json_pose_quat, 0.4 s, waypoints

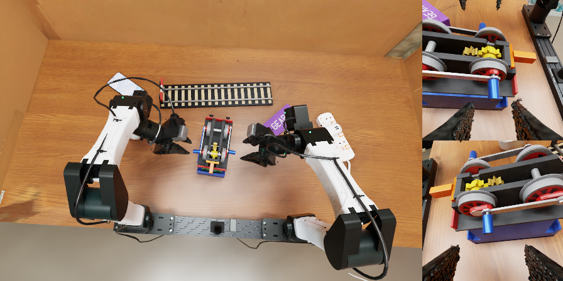R 241 -77 167, 0 80 -60, 97 -15 -20, 55. L 239 115 178, -18 -80 -57, -98 10 17, 32. Camera 28 31 901, 31 1 -95, 5 -100 1
{"right": {"position": [0.241, -0.077, 0.167], "rotation": [0.353, -0.707, -0.548, -0.275], "gripper": 0.055}, "left": {"position": [0.239, 0.115, 0.178], "rotation": [0.392, 0.623, -0.629, 0.251], "gripper": 0.032}}

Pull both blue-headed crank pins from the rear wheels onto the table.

{"right": {"position": [0.239, -0.065, 0.169], "rotation": [0.367, -0.685, -0.560, -0.286], "gripper": 0.056}, "left": {"position": [0.239, 0.114, 0.179], "rotation": [0.391, 0.624, -0.627, 0.252], "gripper": 0.031}}
